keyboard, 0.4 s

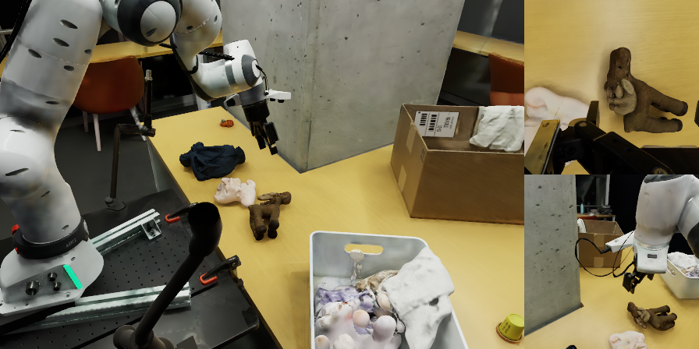R 22 582 1021, 29 94 -17, 38 -28 -88, 89. Camera 803, 0 55 84, 100 0 0

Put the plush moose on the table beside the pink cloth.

-
